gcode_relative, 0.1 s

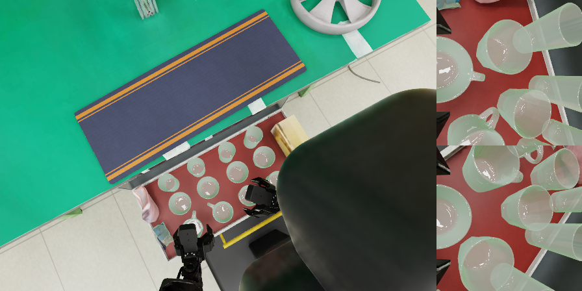R 125 -1 -181, 40 41 -82, 72 -70 0, 92. L 114 224 -196, 55 -20 -81, -33 -94 1, 92. Camera 156 105 828, 17 -9 -98, -47 -89 0

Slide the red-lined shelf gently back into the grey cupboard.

T1 G91 G1 X-5.2 Y-3.8 Z8.3 A-0.3 B0.2 C1.6 S91.9
T2 G91 G1 X-1.9 Y0.7 Z7.9 A0.0 B0.0 C0.0 S91.7
